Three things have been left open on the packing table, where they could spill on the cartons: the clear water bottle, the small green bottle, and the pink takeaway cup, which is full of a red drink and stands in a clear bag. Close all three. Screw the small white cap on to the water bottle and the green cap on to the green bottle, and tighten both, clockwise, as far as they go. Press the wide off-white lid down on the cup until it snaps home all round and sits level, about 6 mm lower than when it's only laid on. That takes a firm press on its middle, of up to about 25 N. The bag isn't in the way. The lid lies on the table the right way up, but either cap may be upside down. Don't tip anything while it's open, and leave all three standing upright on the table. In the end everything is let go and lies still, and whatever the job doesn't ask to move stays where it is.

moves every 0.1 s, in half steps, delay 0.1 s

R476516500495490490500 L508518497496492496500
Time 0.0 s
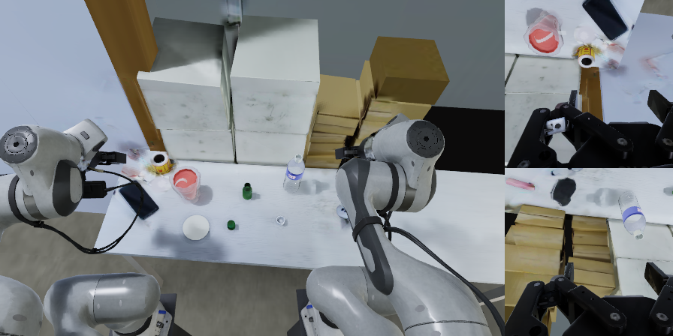C556 R576683385499586552400502495087e568645233 L398686378499586550400500497088e416645228

R452532502490482481500 L514534495493482491500
R436542504488480477494 L520546496491478491494
R442538505490480477494 L518542496491478491494
R446536503490478479493 L518542496491480491492
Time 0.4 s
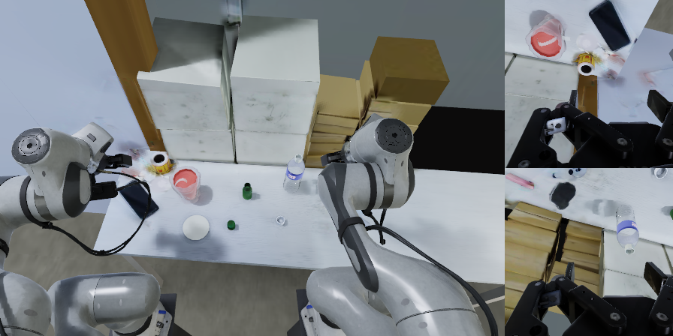C556 R565691385505589545403516480081e569642236 L401694377498589545402506483081e418643229

R444536503490478479500 L518540496491480491500
R442536505490478477495 L518540496493478491495
R442536507490480477500 L518542496491478491500
R442538505490480477495 L518542496491480491495
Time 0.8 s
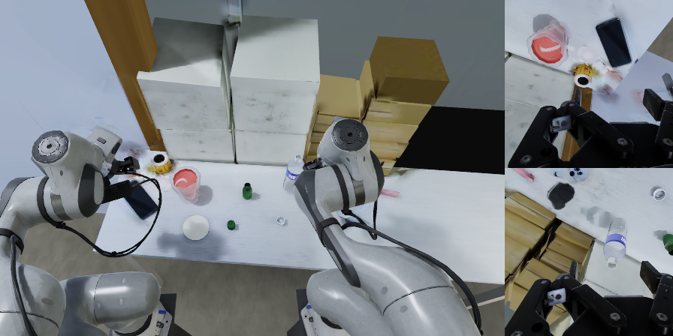C556 R555698386512591541410527465077e570638240 L404701376498592539406511469077e420641231

R444538505490480479500 L518542498491480491500
R444538503490478479495 L518540498493478491495
R446538503490480479500 L518542496493478491500
R446540503492480479494 L518542496491480491495
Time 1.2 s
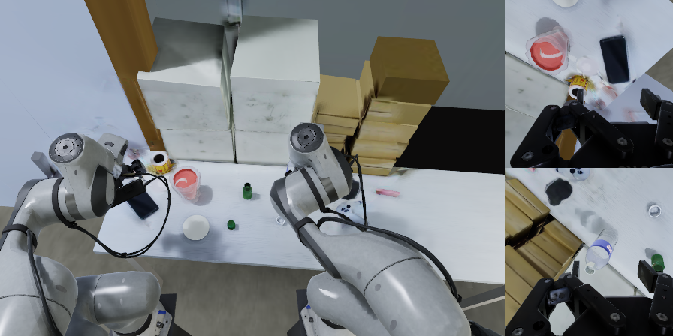C556 R544706386520591536422538449072e569631249 L408710375499594533412515454072e422638234

R446542503492480481500 L518542496491480489500
R444542501491480489495 L518542498491480489495
R446542503492482497500 L518542496493480491500
R446544503492480501500 L520542496491478491495
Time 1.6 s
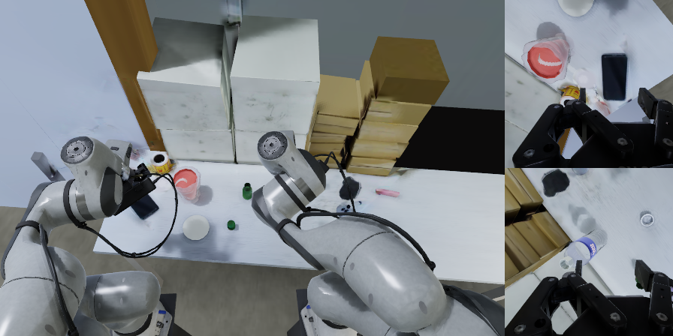C556 R532715386525591534435542436066e566625258 L412718373502596527422518441067e423635238

R446548499490480501500 L518542496491478491500
R446548497490480501495 L518542498491480491494
R446546499490480503495 L518542498493480491500
R448546501492482503494 L520542496493478491494
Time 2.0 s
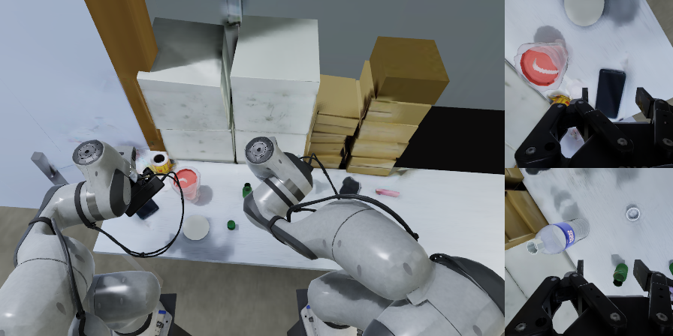C556 R522724385520593531446537425062e565621268 L415727372505598521433519428061e423631244

R448548499492482501500 L520542496491478491500
R446548497492480501500 L520542496491480491495
R447548497492480501500 L520542498491480489500
R449546496490480501494 L520542496493480489495
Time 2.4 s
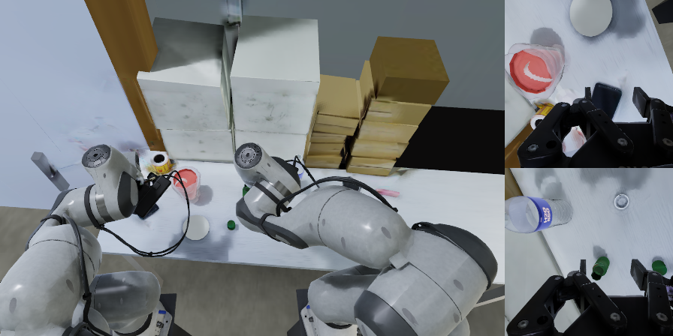C556 R510736384514595527458531415058e562618281 L419737371510598515449518416054e423626251

R447546497490480501494 L522542496493480491500
R445546495490480501493 L520542498493480491500e504480544
R447546493492478501500 L520542498491480491500e504480550
R447546491493478507500 L518544498491478491500
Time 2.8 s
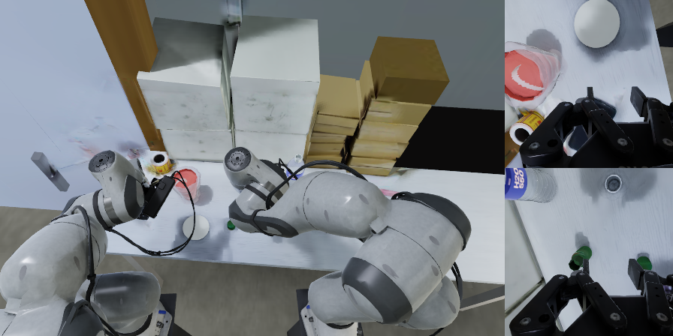C556 R501744383511597523470525408051e558617291 L423744370514598512461517409051e422623259

R447544491491480513500 L520542498491478491500
R449546489489482517500 L522542496493480489500
R446546485490482519500 L520542496493480489500
R442544483490480519500 L518542496491480489500
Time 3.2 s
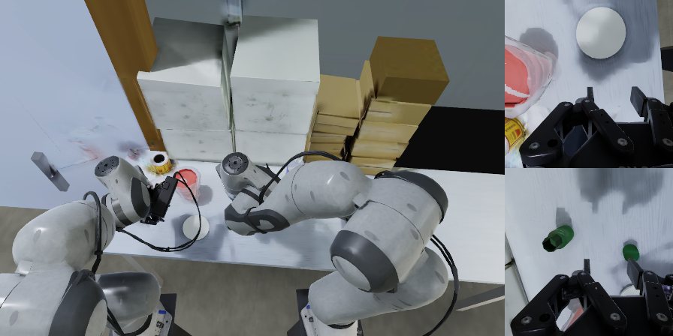C556 R490753380499598518481517403050e555618302 L427753369520598508477513403051e421619269

R444544481490480519500 L520542498491480491500
R444542481490480521500 L520542500491480491500
R444540481490480521500 L522542498493478491500
R450538480490480519500 L518538496493480491500
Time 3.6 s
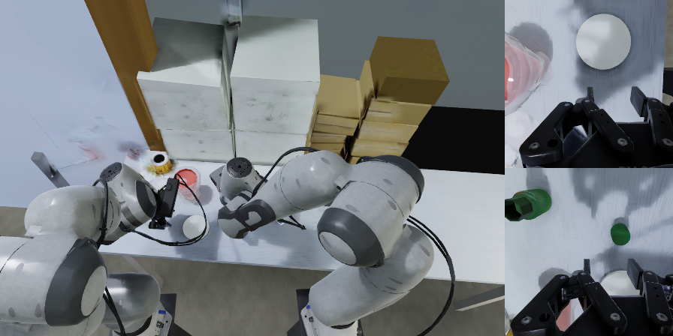C556 R477763376482598509496508400050e550621314 L431762367527596505495506400051e419617283

R454532482491484517500 L516532499495484492500
R465524489493488513500 L512526501495488492500
R481512494497492506500 L508514501498494496500
R484510495499494506500 L506512501498494496500
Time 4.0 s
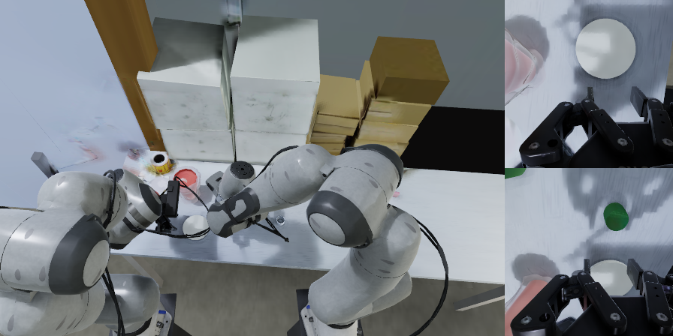C556 R471768373473596502504503400050e548624321 L433767367530595504504503400051e418617291

R483510493499494506500 L506510499498494496500
R481516492497494508500 L506514499498494496500
R484512497497494506500 L504512502500496498500
R488508499497494506500 L506510501500496498500
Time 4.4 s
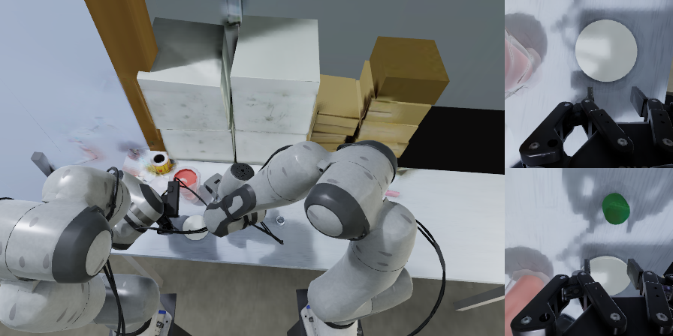C556 R468770372469595499509502400050e547626326 L434770367532595504508501400051e418617295

R486508495496496504500 L506510499498496498500
R485508493498496504500 L504510500498496498500
R488508495498496504500 L502510502498496498500
R492506497 L502506500
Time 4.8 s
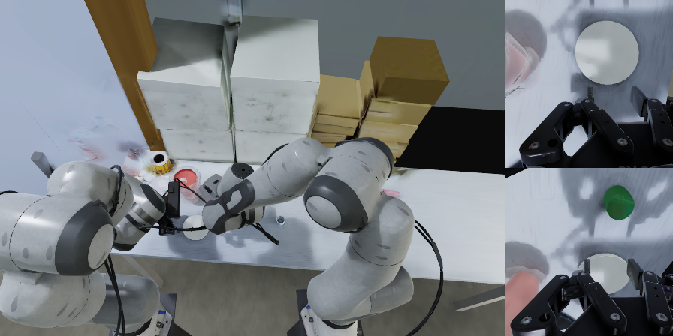C556 R465772370467594497512500401050e547627329 L435772366534594503512499401051e418617298

hold
hold
hold
hold
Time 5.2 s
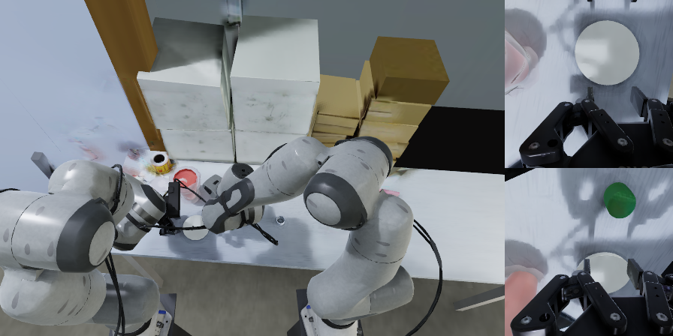C556 R465772371466594496512500401050e547628331 L435772366534594503512499401051e418617299

R498522498 L498522500
R496540496 L496542500502498500500
R494538499 L496540500
R494528503 L500530504
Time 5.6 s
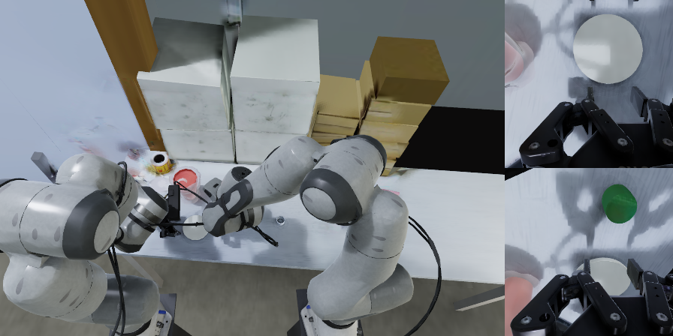C556 R464777370466594496512500401050e546630334 L434777366534594504512500401051e419618305

R496520504 L502520504
R498528500 L502528500
R498522502 L502520504
R492508503 L509508505
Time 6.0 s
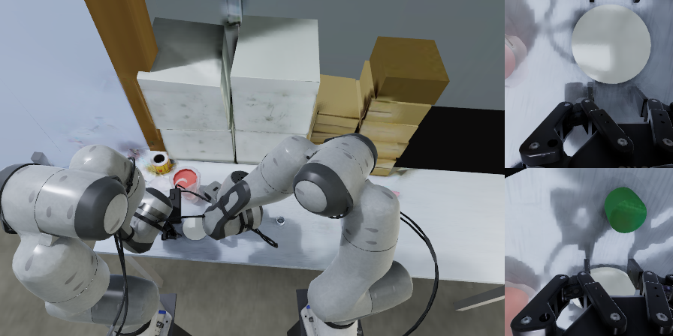C556 R464782370466594496512500401050e544633338 L435782366534594504513500401051e420621313

R486500501 L512502501
R488502499 L514502501
R490504499 L512502503
R490502501 L512502503
